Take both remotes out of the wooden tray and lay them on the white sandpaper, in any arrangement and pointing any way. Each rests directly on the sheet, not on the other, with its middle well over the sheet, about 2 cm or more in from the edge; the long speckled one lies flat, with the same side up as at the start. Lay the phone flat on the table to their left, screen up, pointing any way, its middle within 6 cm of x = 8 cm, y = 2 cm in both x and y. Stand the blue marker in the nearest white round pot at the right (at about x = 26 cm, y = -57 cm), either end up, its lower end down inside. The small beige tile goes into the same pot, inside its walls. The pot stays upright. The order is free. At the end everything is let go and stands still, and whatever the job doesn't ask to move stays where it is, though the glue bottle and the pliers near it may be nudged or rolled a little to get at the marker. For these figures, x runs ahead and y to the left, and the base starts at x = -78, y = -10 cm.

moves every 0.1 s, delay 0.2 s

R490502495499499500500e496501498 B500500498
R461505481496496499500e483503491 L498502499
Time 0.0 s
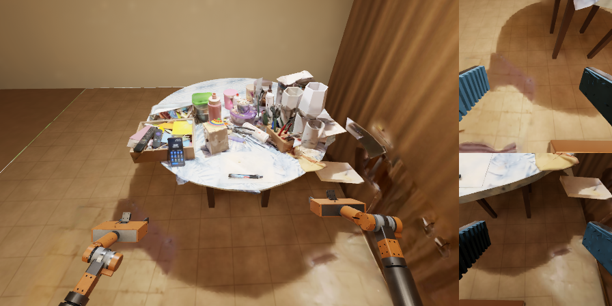C543 R595691386498568573600501502089e602652254 L402703369498568573600502501089e399654236 E500543

R428507464492492498500e467505485 L498502498
R403503446490491497500e453505477
R392491433491492497500e443502471
R392476426492493498500e438497467
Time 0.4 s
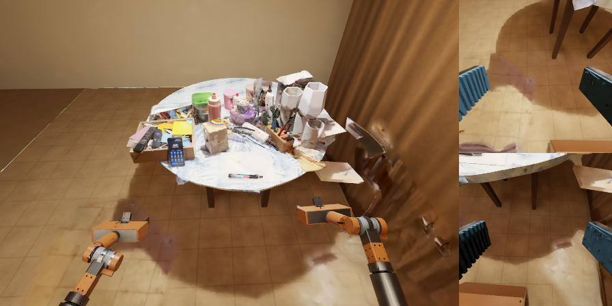C543 R575694375496575566599496510089e593653250 L402703370498568573600502501089e399654236 E500543

R403460424493496499500e436492466
R418447427495501501500e437487467
R436442434497504503500e443483468
R454445444498505505500e453482472
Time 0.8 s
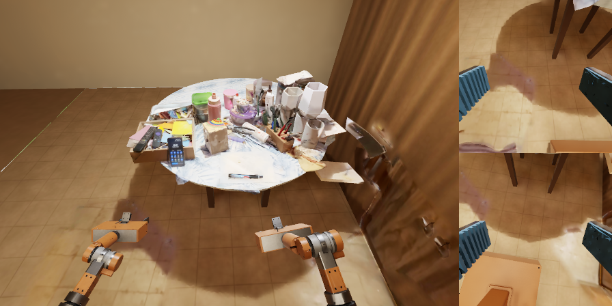C543 R535682344496583555598493517089e569652238 L402703370498568573600502501089e399654236 E500543

R470455458498506505500e464484479
R484472475499505504500e478489488
R493488491500502503500e492496494
R498497498
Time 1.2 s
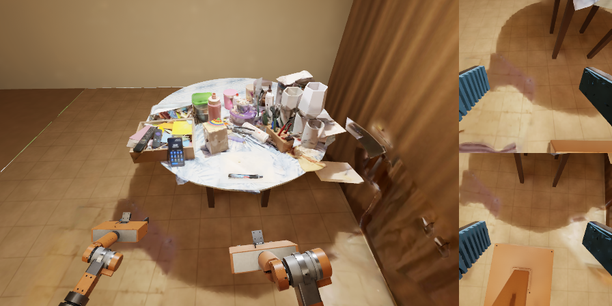C543 R518662323496585553599498511089e552646229 L402703369498568573600502501089e399654236 E500543

hold
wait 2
L504497498e498500499
L512492491499502502500e493499495
L522484482498503504500e487498490
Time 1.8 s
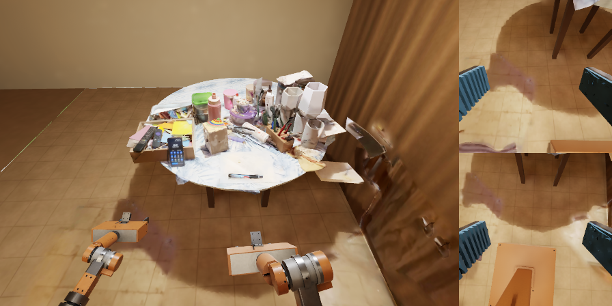C543 R517661321496585553600499510089e550645228 L402703369498568573600502501089e399654236 E500543

L530477471498503505500e481497485
L534471461499503504500e477495481
L535467451e475494478
L532464445500500500500e475493478
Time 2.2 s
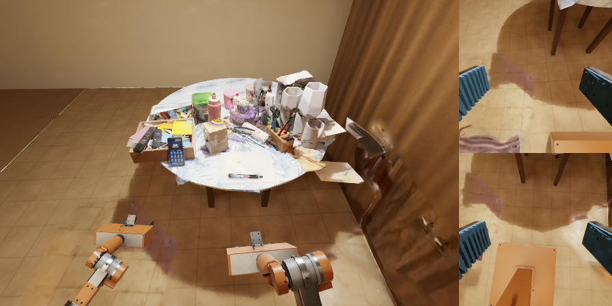C543 R517661321496585552600499510089e550645228 L412695360496569572600507498089e393653231 E500543

L526464443500498498500e475492480
L519467445500496495500e477491482
L511471452499496494500e481492484
L505479462499496495500e486493488
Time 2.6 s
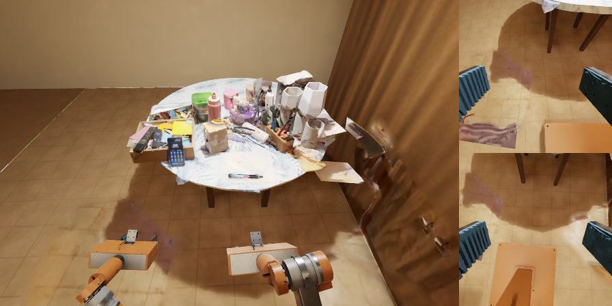C543 R517661321496585552600499510089e550645228 L424680337496569572600506501089e383650223 E500543

L502487478500497497500e492496492
L501496491e497498497
hold
hold
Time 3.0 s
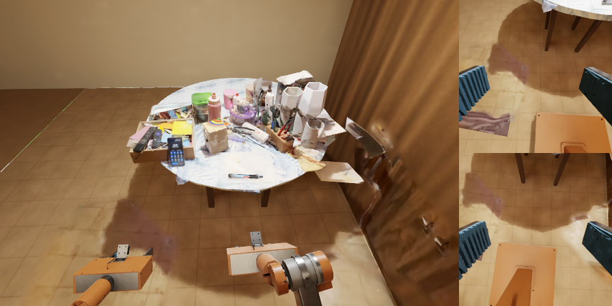C543 R517661321496585552600499510089e550645228 L426672324496570571600500506089e378648218 E500543

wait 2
B505500499
B510500500
B515500500
B517500500
B518500500
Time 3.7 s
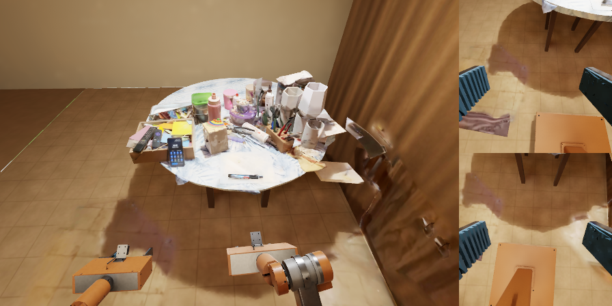C543 R517661322496585552600499510089e550645228 L426672324496570571600500506089e378648219 E500543

B518500500
B518500500
B519500500
B519500500
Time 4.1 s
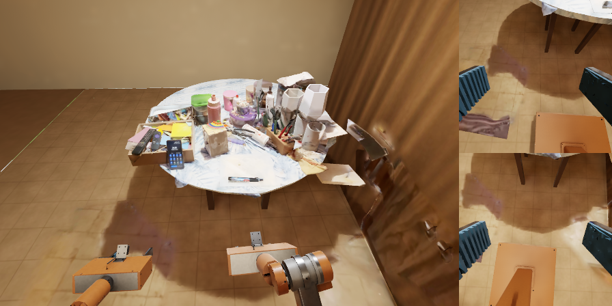C544 R517663321495585552599499511089e551647227 L426674322495570571600500507089e379650216 E500543

B519500500
B518500500
B518500500
B518500500
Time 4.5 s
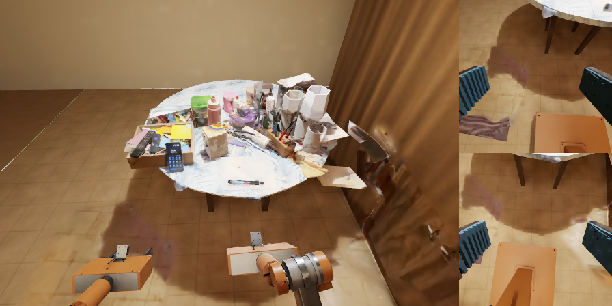C543 R516664319496585552600499509089e549648225 L425675321496570571600500505089e377651216 E500543

B518500500
B519500500
B519500500
B519500500
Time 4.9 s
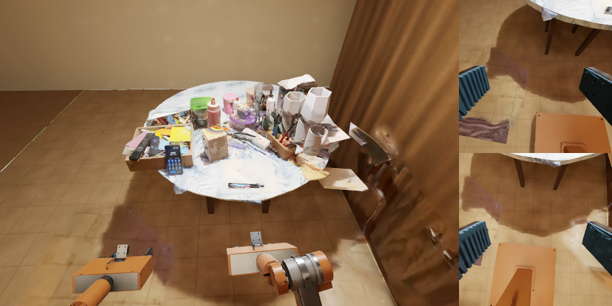C543 R516662320495585552599499510089e549646227 L425673322496570571600500506089e377649217 E500543

B518500500
B518500500
B518500500
B518500500
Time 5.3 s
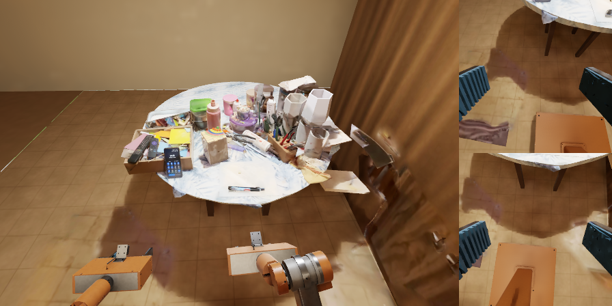C543 R519662320496585552600499509089e552646226 L428673322496570571600500505089e380649217 E500543

B518500500
B518500500
B519500500
B519500500
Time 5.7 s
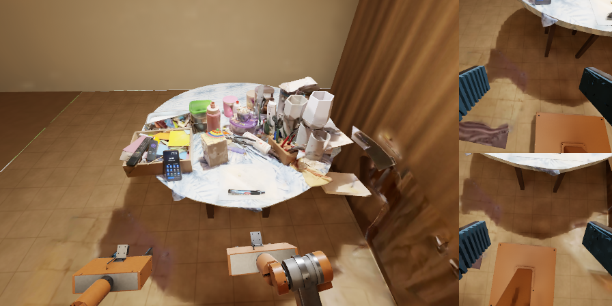C543 R516661320496585552600499509089e548645226 L425672323497570571600500505089e376648218 E500543

B519500500
B519500500
B518500500
B518500500
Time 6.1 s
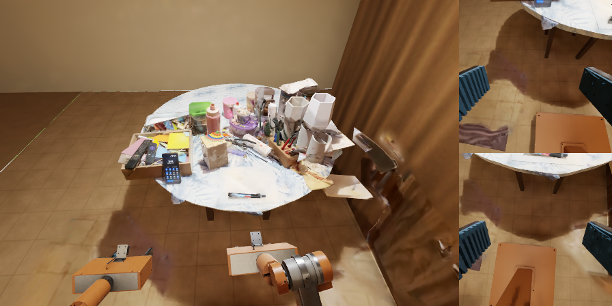C543 R516660321496585552600499509089e549644227 L426670323496570571600500505089e377646218 E500543

B518500500
B518500500
B518500500
B518500500
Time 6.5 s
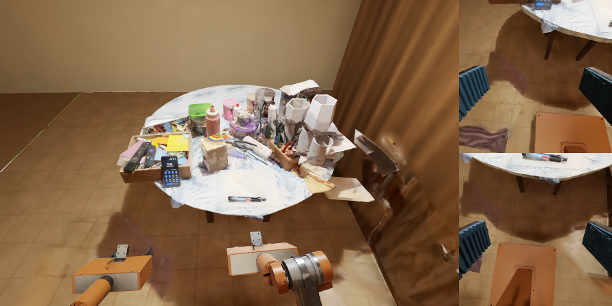C542 R517662319496585552600499510089e550646225 L426673321496570571600500506089e378649215 E500543

B519500500
B519500500
B519500500
B518500500
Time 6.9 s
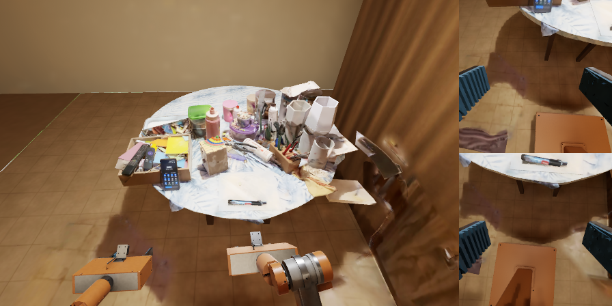C543 R518661324496585552600499509089e550645230 L427672327496570571600500505089e378648222 E500543

B518500500
B518500500
B518500500
B519500500
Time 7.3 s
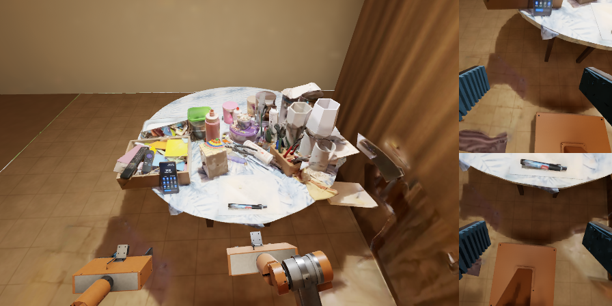C543 R519660318496585552600499509089e552644224 L428671320496570571600500505089e380647215 E500543

B519500500
B519500500
B518500499
B518500500
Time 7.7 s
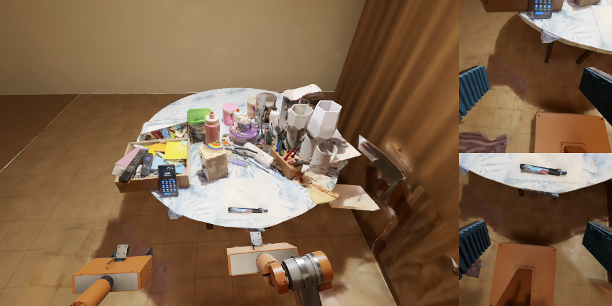C543 R517663319496585552600499509089e550647225 L427674322497570571600500505089e378650217 E500543

B518500500
B518500500
B519500500
B519500500
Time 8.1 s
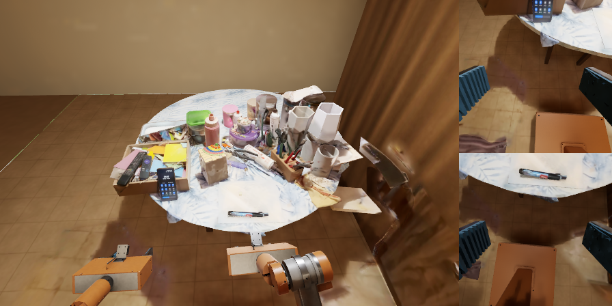C543 R518662319496585552600499509089e551646225 L427673322497570571600500505089e379649217 E500543

B519500500
B518500500
B518500500
B518500500
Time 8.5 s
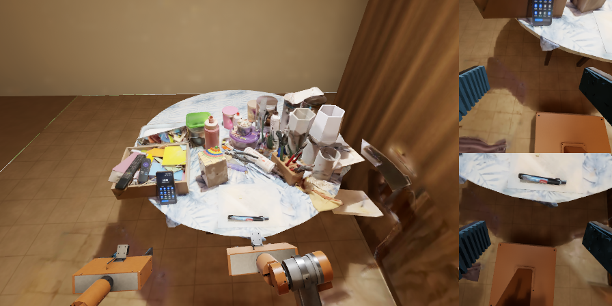C542 R515660322496585552600499509089e547644228 L424671324496570571600500505089e375647219 E500543

B518500500
B519500500
B519500500
B519500500
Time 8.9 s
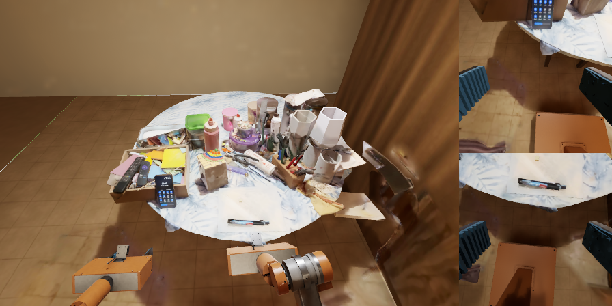C543 R512664323496585552600499509089e545648229 L422675326497570571600500505089e373651221 E500543

B518500500
B518500500
B518500500
B518500500
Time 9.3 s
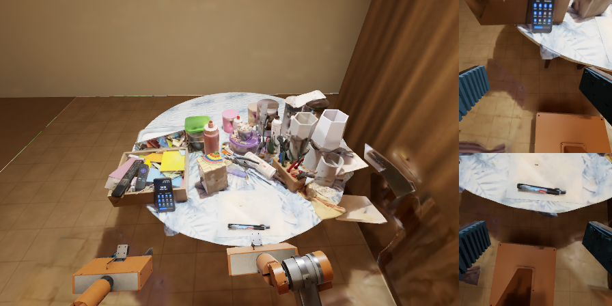C543 R514660320496585552600499508089e546645226 L423671323497570571600500504089e373647219 E500543

B518500500
B518500500
B518500500
B519500500
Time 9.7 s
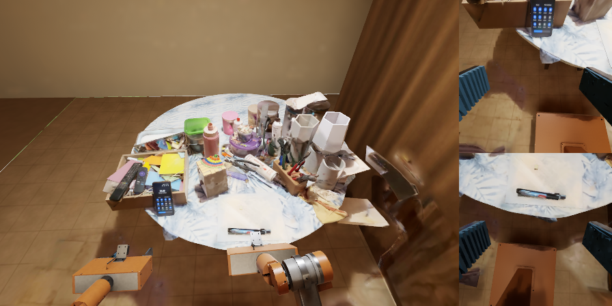C543 R516662321496585552600499509089e548646227 L425673324497570571600500505089e376649219 E500543

B519500500
B519500500
B519500500
B518500500
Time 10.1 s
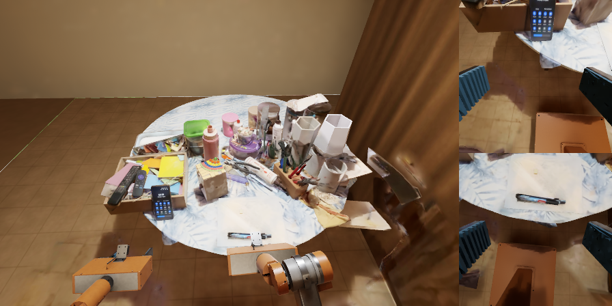C543 R516661319497585552600499508089e548645224 L425672322497570571600500504089e376648218 E500543

B518500500
B518500500
B518500500
B518500500
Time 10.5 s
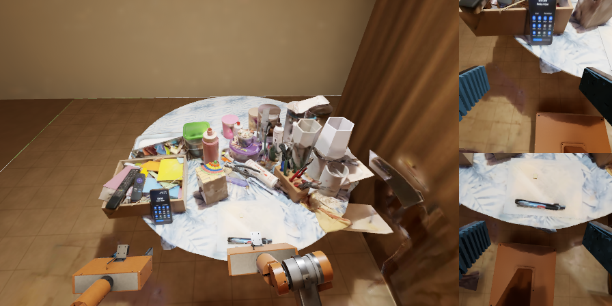C542 R515665319496585552600499508089e547649225 L424675322497570571600500504089e375651217 E500543

B519500500
B519500500
B519500500
B518500500
